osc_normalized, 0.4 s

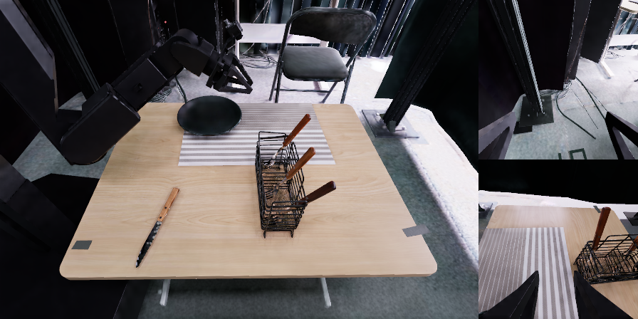R 232 -652 209, -2 -87 -49, -99 -4 11, 37. L 554 223 186, 94 -1 -35, -1 -100 2, 99. Base. Camera -302 -690 534, 67 7 -74, 12 -99 2

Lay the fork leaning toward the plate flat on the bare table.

[-0.220, -0.201, -0.027, 0.010, 0.038, -0.210, 0.27, 0.000, 0.000, 0.000, 0.000, 0.000, 0.000, -0.99, 0.000, 0.000, 0.000]
